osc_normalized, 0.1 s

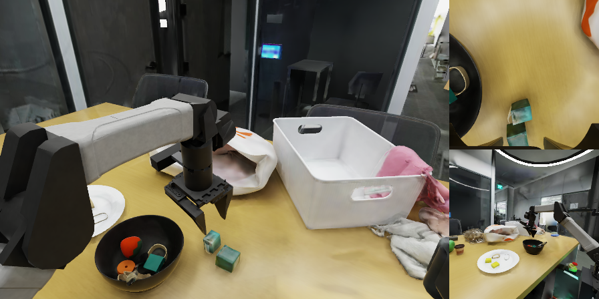R 480 -126 86, 16 7 -99, 91 -39 12, 54. Camera 90 -300 483, 83 32 -46, 37 -93 1

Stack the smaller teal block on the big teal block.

[-0.002, -0.003, -0.006, 0.003, 0.005, -0.005, -0.44]
